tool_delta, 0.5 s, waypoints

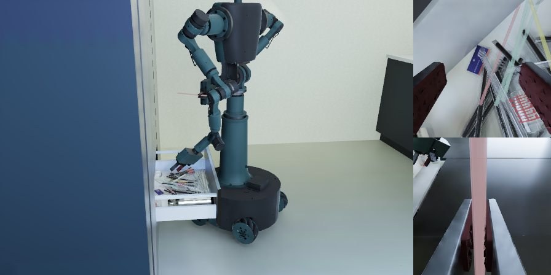R -42 524 2187, -33 0 -95, 1 -100 0, 5. L -163 816 1749, -71 70 5, 46 41 79, 53. Base. Camera 943, 0 34 94, 100 0 0

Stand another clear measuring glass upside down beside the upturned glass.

R500500500500500500498 L531612484487464398501 B500500500
